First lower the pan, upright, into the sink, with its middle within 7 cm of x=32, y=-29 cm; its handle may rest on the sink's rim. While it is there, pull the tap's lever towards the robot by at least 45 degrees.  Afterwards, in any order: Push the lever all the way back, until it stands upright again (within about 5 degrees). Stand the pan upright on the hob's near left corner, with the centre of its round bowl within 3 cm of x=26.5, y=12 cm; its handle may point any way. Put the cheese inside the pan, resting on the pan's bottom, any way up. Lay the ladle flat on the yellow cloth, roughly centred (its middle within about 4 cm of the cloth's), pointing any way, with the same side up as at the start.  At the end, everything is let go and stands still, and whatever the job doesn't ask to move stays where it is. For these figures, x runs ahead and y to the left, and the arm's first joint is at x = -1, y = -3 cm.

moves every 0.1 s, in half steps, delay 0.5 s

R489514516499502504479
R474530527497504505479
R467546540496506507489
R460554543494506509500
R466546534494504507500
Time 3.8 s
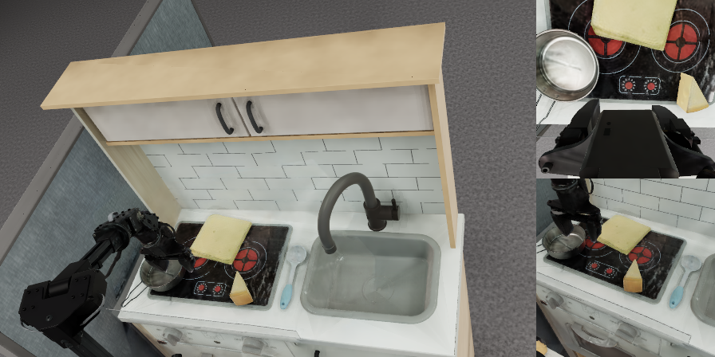C545 R393702392505600504402504520052

R475536523495502505500
R483520511
R491510502
R494506499
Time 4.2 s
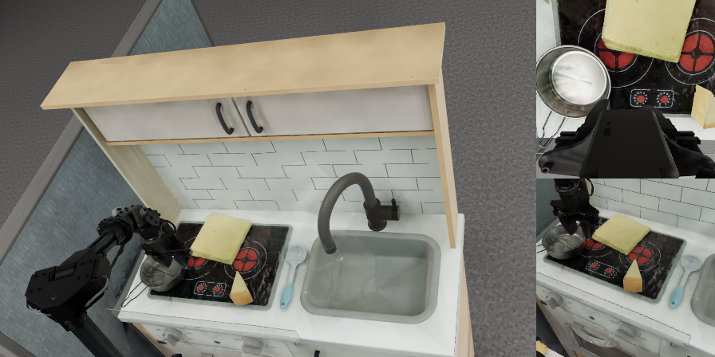C545 R389708399502600503403501522032

R494506499
R494504499
R496504497
hold
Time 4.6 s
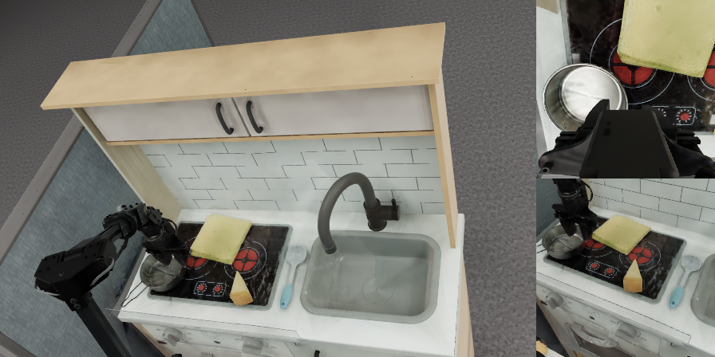C545 R386713403499600501403499523032

hold
hold
R499522494498500500500
R500542488496498499500
R500548488
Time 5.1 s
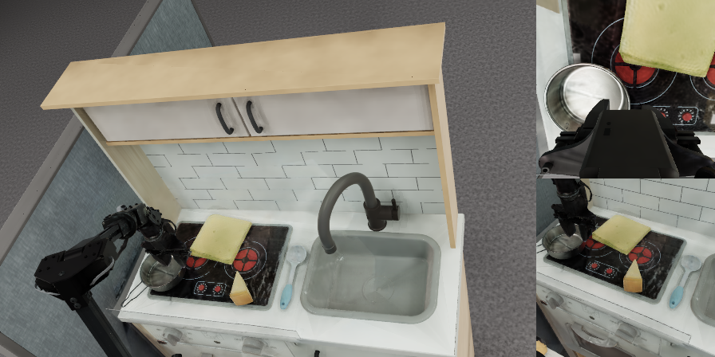C545 R385713403499600501403499524032

R500544490
R501524494498498500468
R501510494496498499468
R500502498498498500482
R501504494498498500494
R503504495498498500494
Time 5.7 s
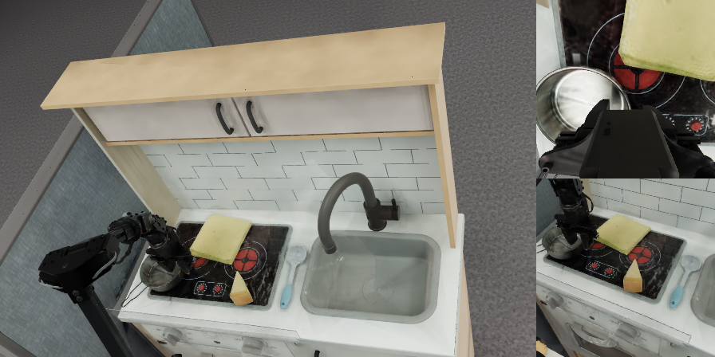C545 R385720403499600501403499524032

R503502496498498500494
R502474500
R500444502500498500494
R503432505502500498494
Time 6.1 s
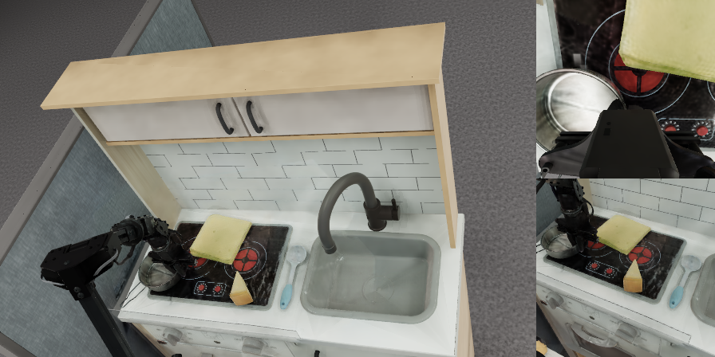C545 R385722403498600501403498524006

R504430511507500497494
R502456509506500499495
R501478504
R502488502
R502490502
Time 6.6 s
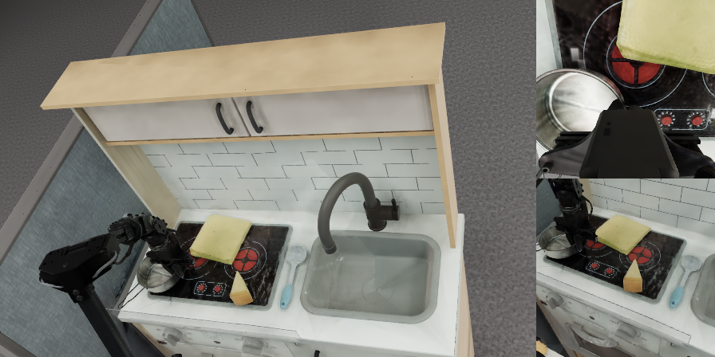C545 R385716401499600498403499524005

R502490502
R502490502
R502492502
R502496500
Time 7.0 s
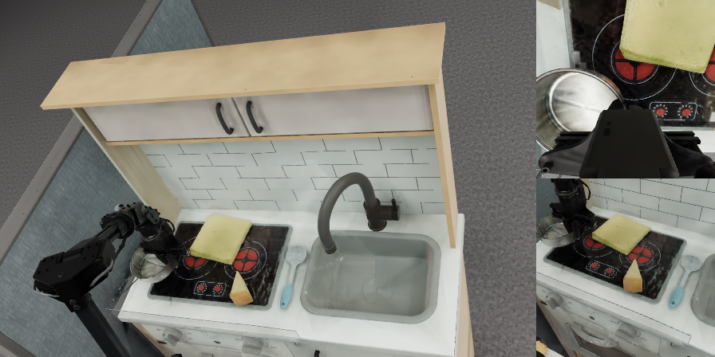C545 R385712402499600499403499523005

R502496502
hold
hold
hold
hold
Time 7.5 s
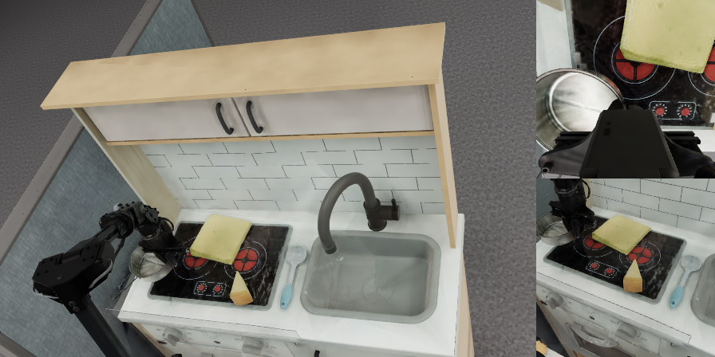C545 R385711402499600500403499523005

R524500484500512500495
R547502471502522502495
R580498451503532505495
R602494440503540505495
R610488431503546505495
R610488433505548503495
R609490429503548505495
R607492426501546506495
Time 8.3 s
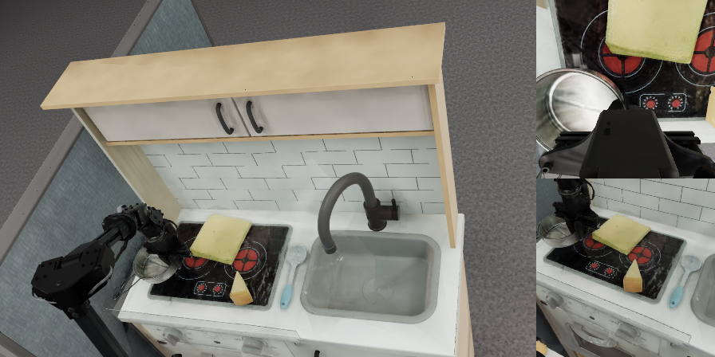C545 R393710397499600500406499534005

R615498436501548506495
R623506448503550507495
R619516459501516506495
R616524471501482504495
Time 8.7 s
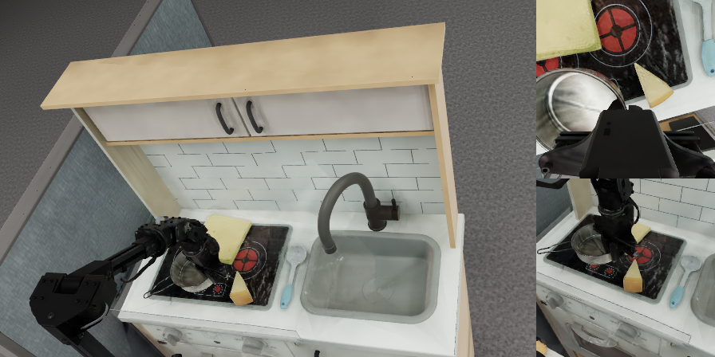C545 R412708385497600502419496559005

R611534486501468504495
R609542496501462504495
R606542502499462504495
R605540503497464504495
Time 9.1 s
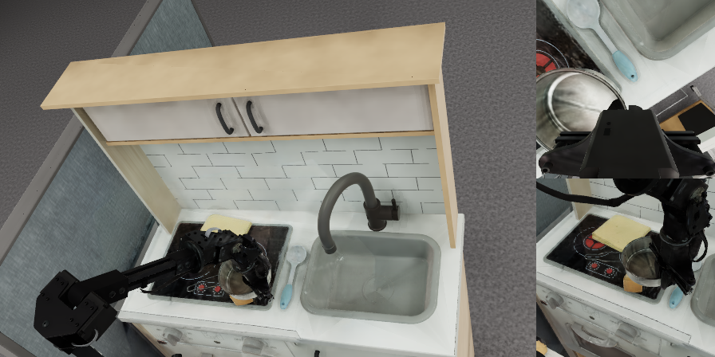C545 R440707373497600506438493578005

R594530507498512502495
R582522511498558502495
R577516514498568502495
R576514516500566502495
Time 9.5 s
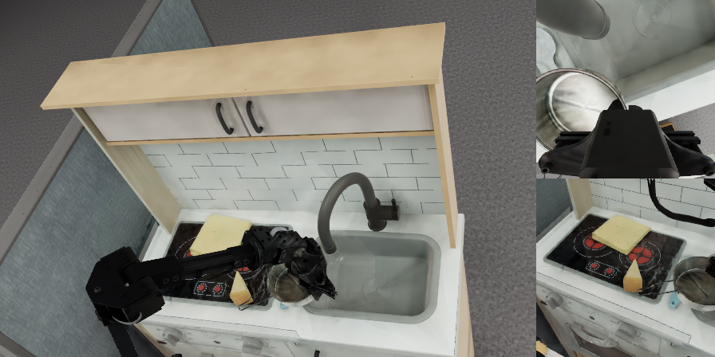C545 R462713372495600504418493556005

R563532513500548500495
R549554508500532498495
R522574503502516500495
R498584498501502504495
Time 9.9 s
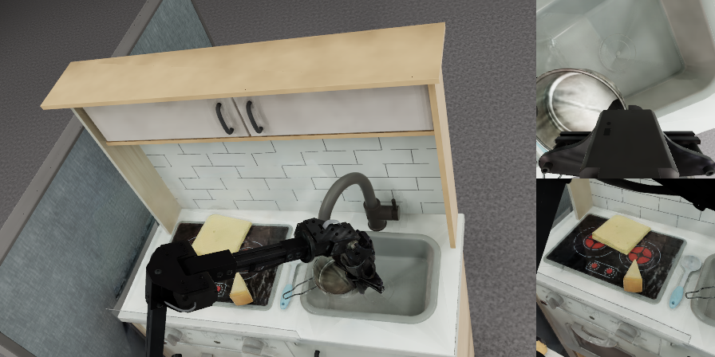C545 R478716376495600505431493572005

R493580494
R495572495
R501554496
R506538499502502500495
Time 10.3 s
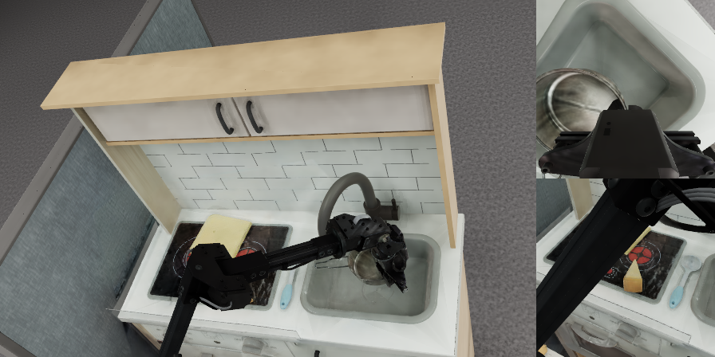C545 R489722379497600507456493590005

R504522499502502498525
R504510499502500498525
R501508496502500500518
R503506496
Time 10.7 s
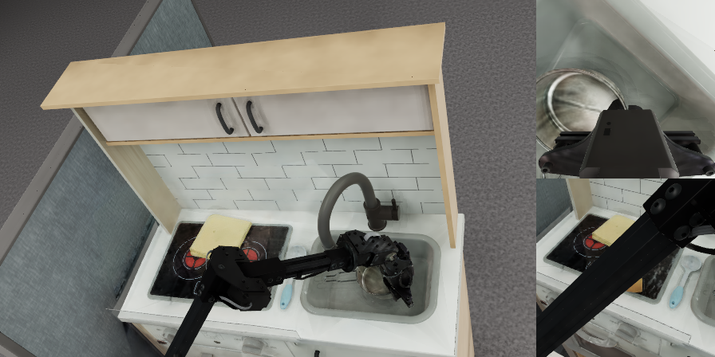C545 R489736378496600506457493590005

R503506496
R502506498
R501506496
hold
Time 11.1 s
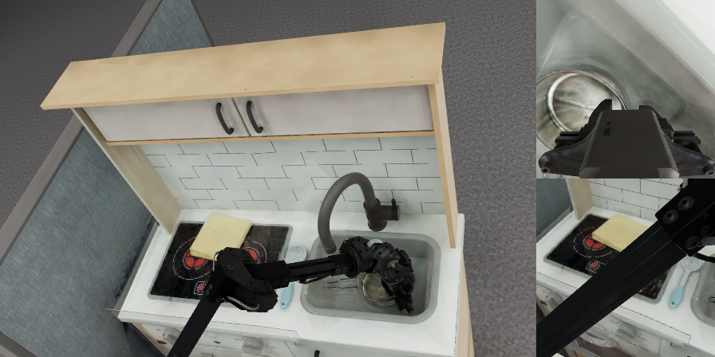C545 R489739379496600506457493590028

hold
hold
hold
R496474497498500502500
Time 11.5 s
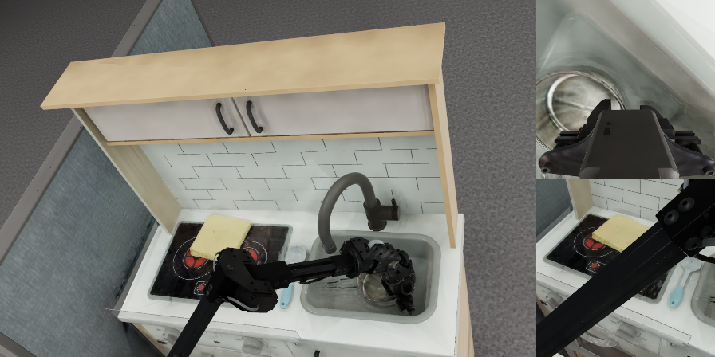C545 R490739378496600507457492590029

R491450492495500503500
R496426499508514502500
R496416507518528504500
R505402534526540503522
R514392560530544502522
R514396579533544501512
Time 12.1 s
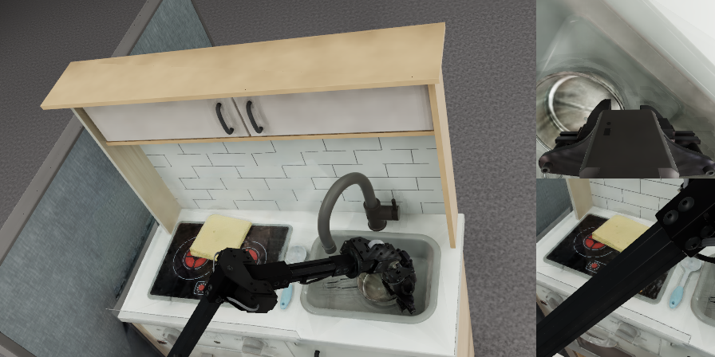C545 R490737379497600507457492590029

R516402583533546501500
R505444587528538504500
R501476586524534503500
R500496571520528502500
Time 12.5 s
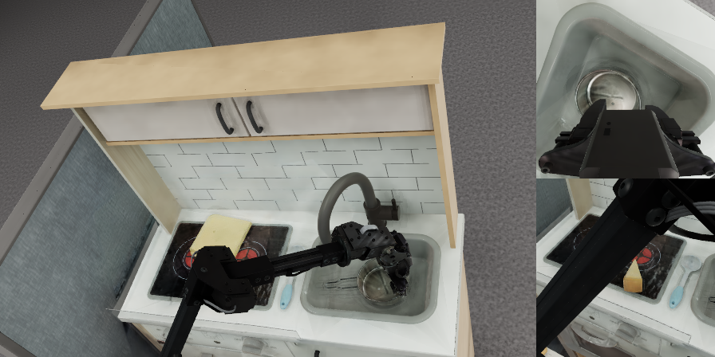C545 R491720382498598522478478595044

R500510561516520503500
R501518545505510503500
R502526531
R494540519
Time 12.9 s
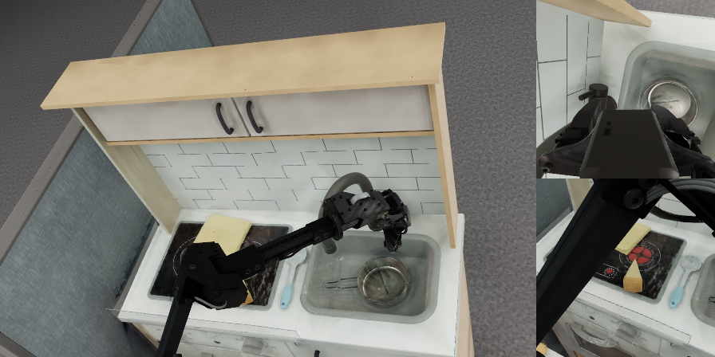C545 R496703396508590543510457590050

R487550512497498504500
R491532502504498501500
R497518493511500496500
R497508483522502494489
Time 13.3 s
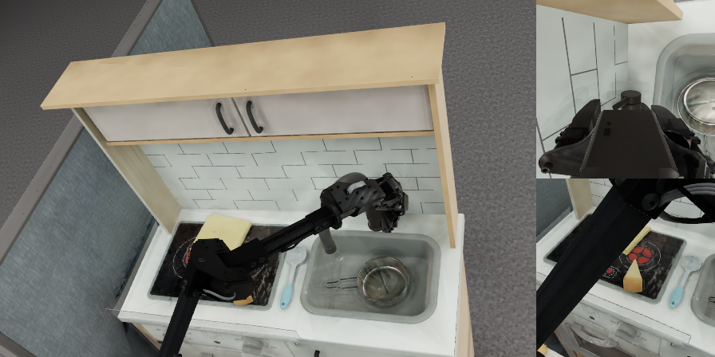C545 R497704407513586550522448583050

R492504478528502494489
R496508469530504492484
R496516469532504494489
R494530472520502500490
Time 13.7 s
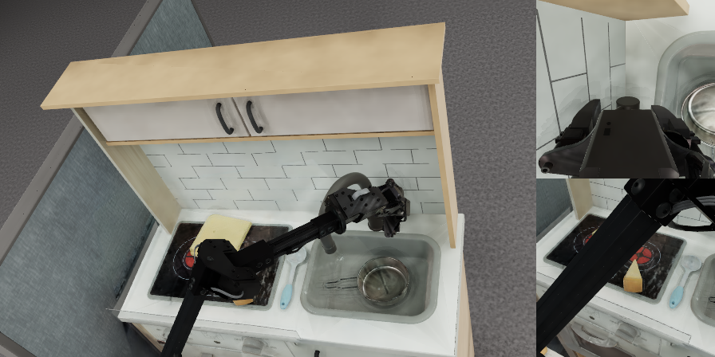C545 R497711408514584552521446582050

R495538474512504502495
R497530483504504503500
R497522487497502505500
R498514491
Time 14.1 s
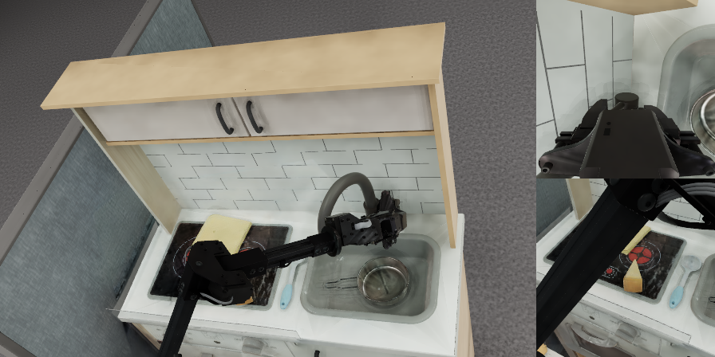C545 R495711406518569570515427567034

R497514493
R498514491
R498516491
R499512494
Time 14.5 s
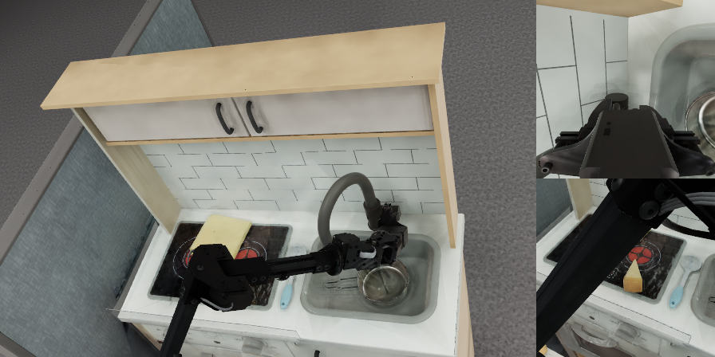C545 R495713404520561577515421559027

R497510495
R498506498
hold
hold
hold
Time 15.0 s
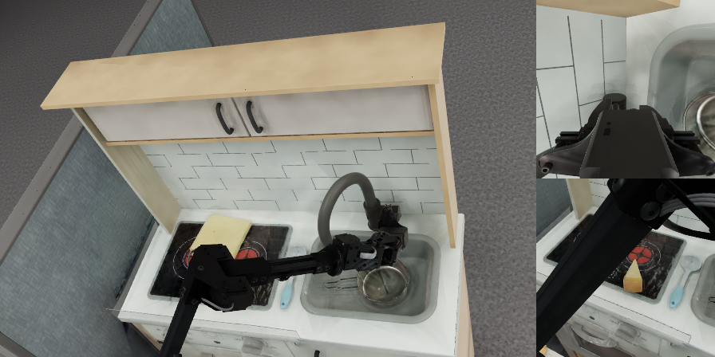C545 R495714403520562576515421560027

hold
hold
R498482520505500497500
R498462540509500494500
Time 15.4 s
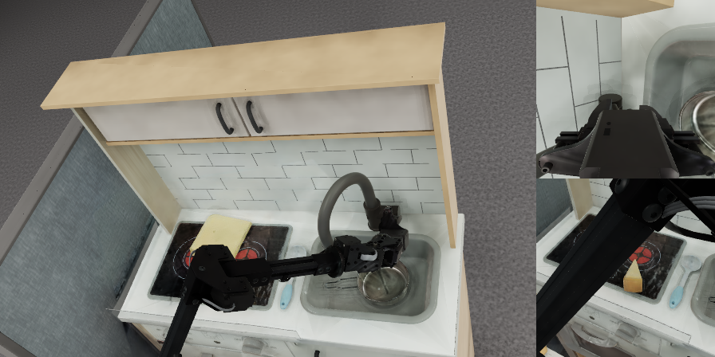C545 R495715403520562576516422560027

R491454541507496495500
R486446536507492497500
R490444537507492495500
R499436536509494494500
R500454541509494496500
R500464549509494496500
R498472551507494495500
R494476548505494495500
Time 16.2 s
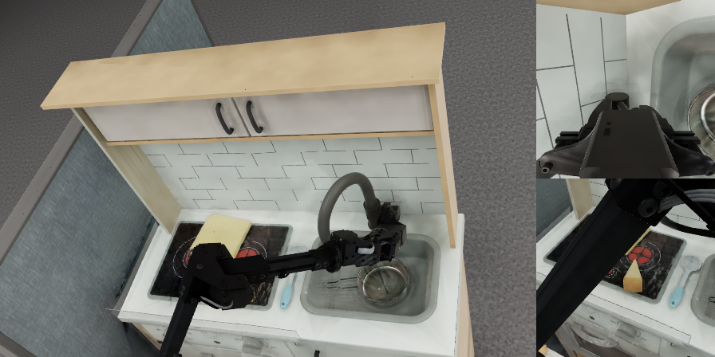C545 R495711405521562576518421559027

R492478539505494497500
R487480532505492497500
R486480528505494497500
R486482526505494497500
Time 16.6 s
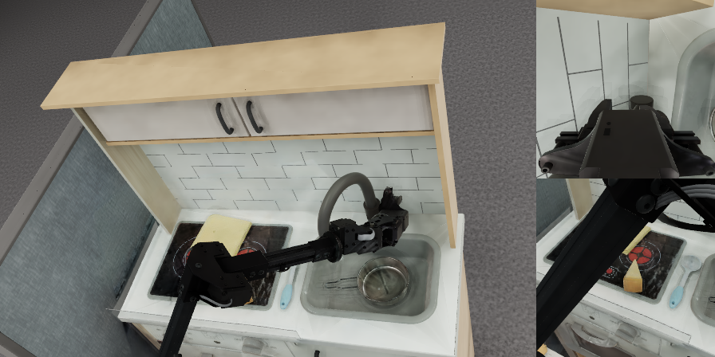C545 R498707409522559577517420557027

R485466505505494497500
R481454482505496497500
R481458465499492496500
R487470454493490494500
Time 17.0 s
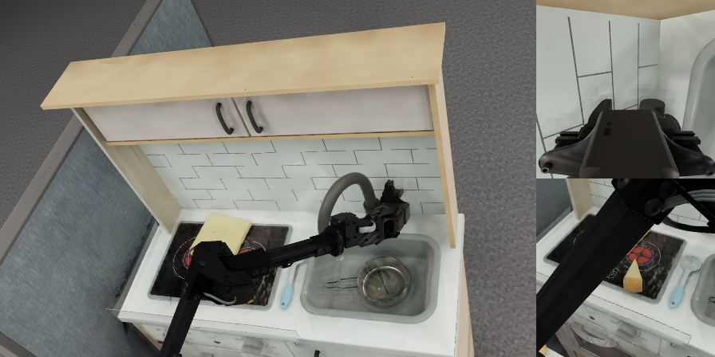C545 R498706411522559578517419557027

R496500442475482495504
R503522435460474494500
R502528433456470495500
R498528430454466495500
R498536430454466495500
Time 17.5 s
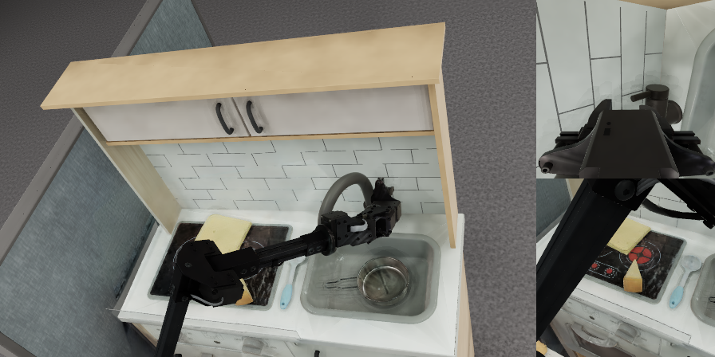C545 R494702409519560578514420558027

R499540434454464495500
R494540452452464494500
R490542469454464495500
R488548479454464495500
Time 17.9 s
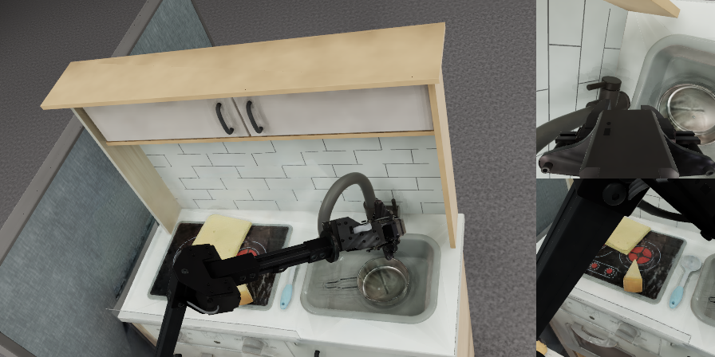C545 R492709394505583555492445583030

R484554487454462495500
R486552497474476499500
R491546502492492500500
R498522502
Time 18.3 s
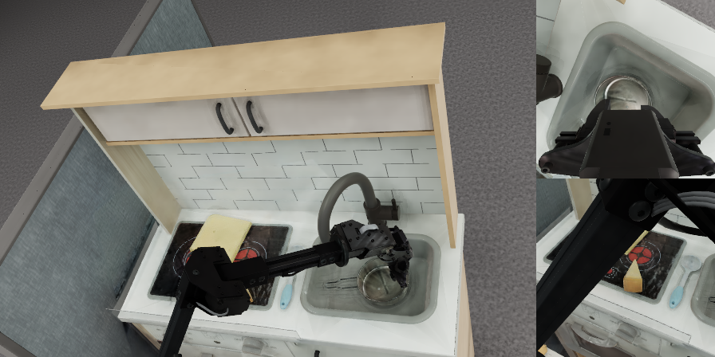C545 R492719381499598522470479593030

R502504502
R503492505
R503494505
R501494504
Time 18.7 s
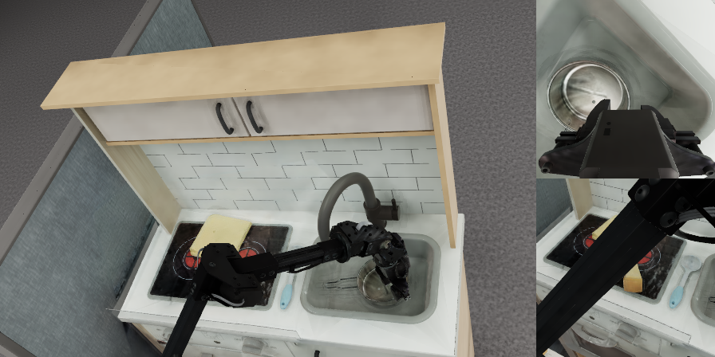C545 R489730379498600500454499589030

R501492504
R501494504
R501496504
R499498504
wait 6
R500520500500498500500
R502536500500496498500
R501540504502498498500
R503540507504500501500
R503522505502500500469
R500510502500500502469
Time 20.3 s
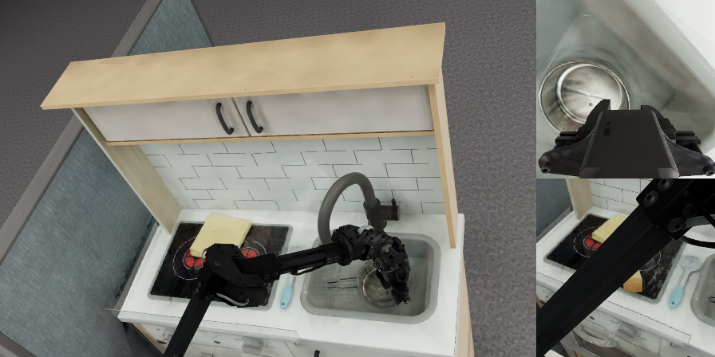C545 R490732379499600500454500589030

R500502502500498500483
R496506499500498502494
R496506497500500502494
R498504500500500502494
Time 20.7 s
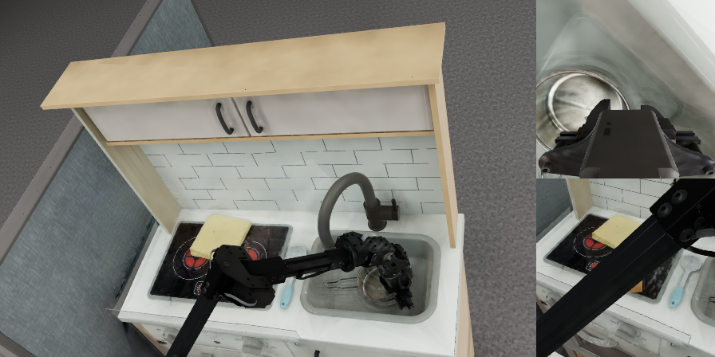C545 R490738379500600501454499589023

R495474495497500504494
R490446490495500503494
R497418495
R509394504501500496494
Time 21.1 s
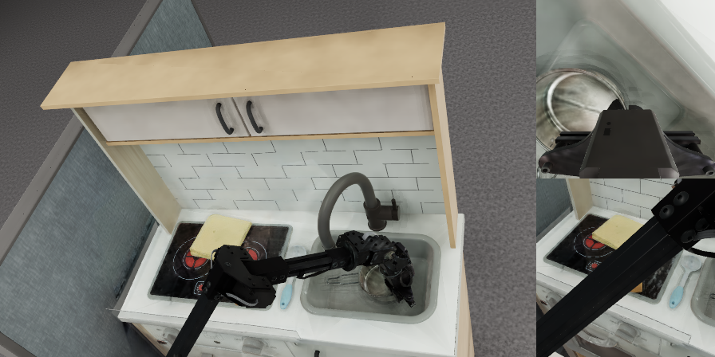C545 R491738380501600502453499588006

R509402504501502494494
R508416502
R502450498
R502476500
R502490498
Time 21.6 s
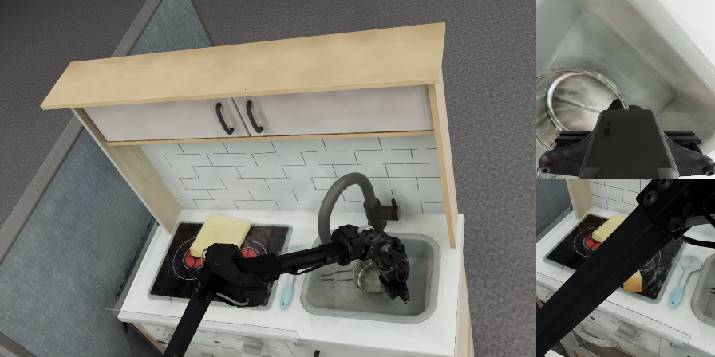C545 R489727379498600500453499588006

R502492498
R502490498
R502490498
R500492498
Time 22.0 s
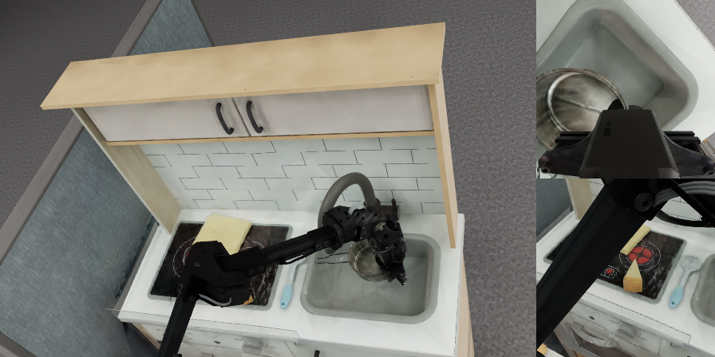C545 R490718379500600501453500588006

R500494500
R500496500
hold
hold
hold
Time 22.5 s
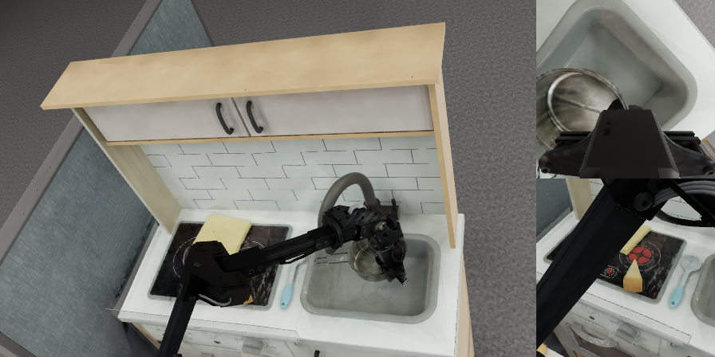C545 R490717379500600500453500588006

R475502493504498501494
R450504484507496504494
R426502472507494504494
R411498467507494504494
R403492464507494504494
R403488466508494502494
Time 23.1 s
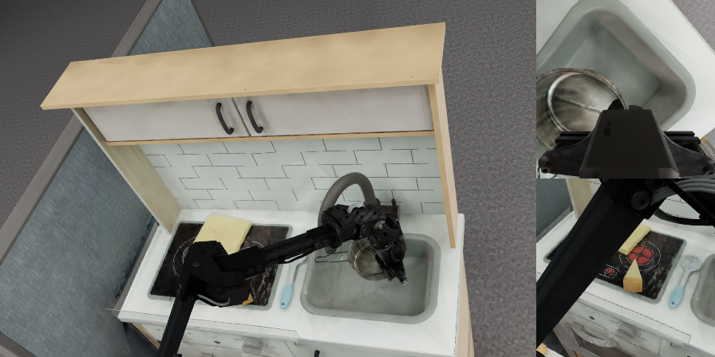C545 R489716379500600500453500588006

R398478471506504501494
R395470476504512501494
R386466489502516500494
R380464498500518500494
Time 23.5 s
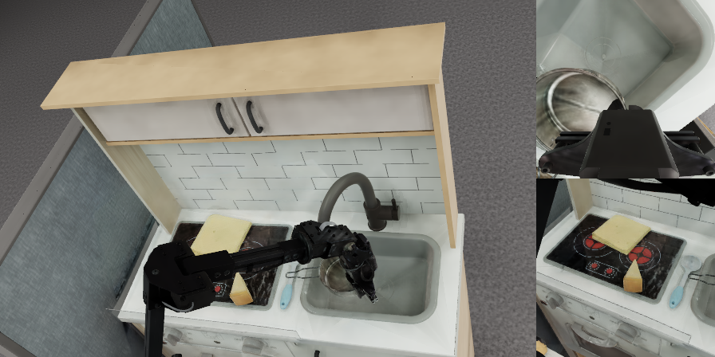C545 R471716372497600504451495587006

R381476520501494496494
R386486540503472495494
R383500551502468498494
R384506556502468498494
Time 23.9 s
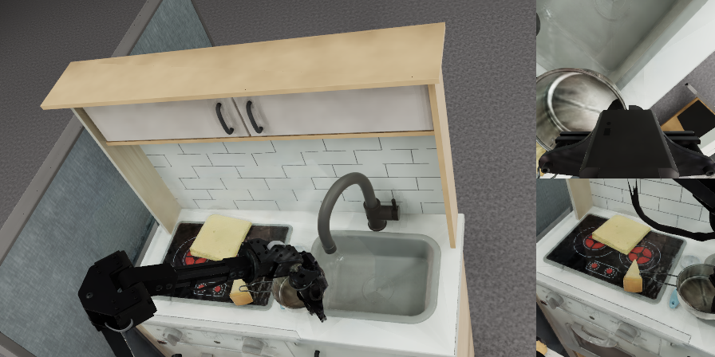C545 R450711366495600506459493591006

R385510560502466498494
R387512564500464498494
R385512564500464500494
R383516562500466500494
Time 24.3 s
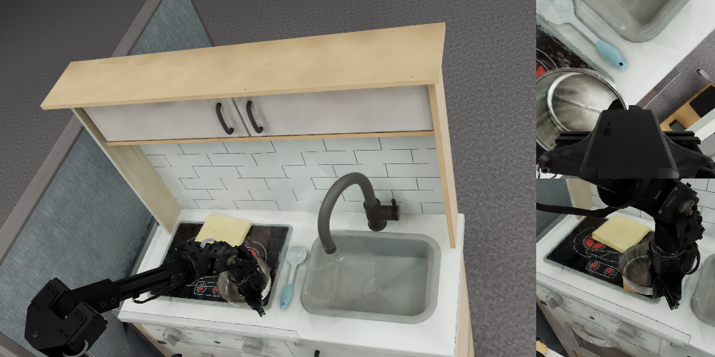C545 R429707372496600506454492588006

R402524549500472500494
R422534539500476500494
R458552516498488502494
R482564498
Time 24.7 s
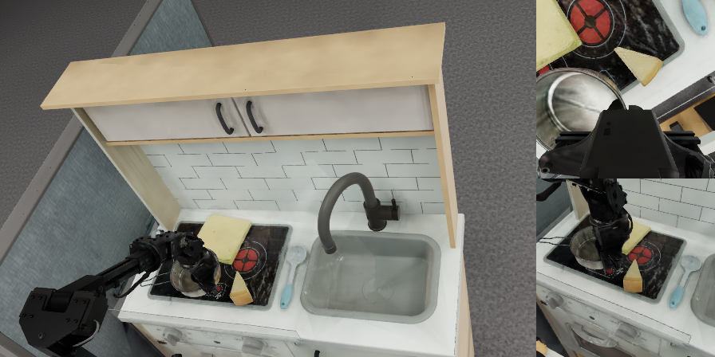C545 R402709385495600505434493574005

R498554491
R500540492
R496524497498500502524
R498512498498498502524
